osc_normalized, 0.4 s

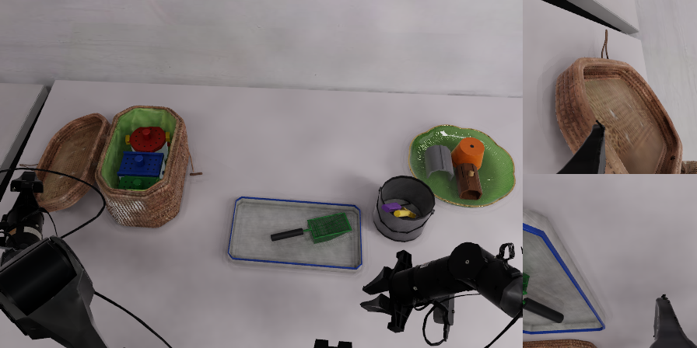R 182 -117 104, 12 56 -82, -98 20 -1, 28. L 340 551 142, 88 36 -32, 40 -20 89, 93. Camera -217 56 957, 62 4 -78, 6 -100 0

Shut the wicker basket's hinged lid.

[0.000, 0.000, 0.000, 0.000, 0.000, 0.000, 0.43, 0.023, 0.079, -0.244, -0.315, -0.091, 0.007, -0.96]
